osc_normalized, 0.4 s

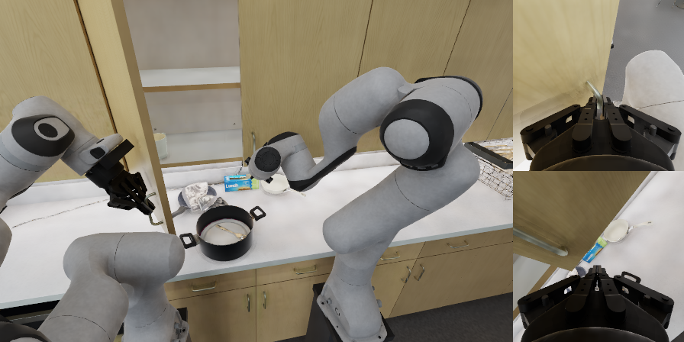R 407 -85 333, 78 -7 -62, -50 -65 -56, 1. L 124 265 446, -17 -57 -80, -96 28 1, 8. Camera -451 86 889, 83 -16 -53, -19 -98 0

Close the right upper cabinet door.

[0.098, -0.277, 0.051, 0.119, 0.028, -0.236, 1.00, 0.000, 0.000, 0.000, 0.000, 0.000, 0.000, 1.00]
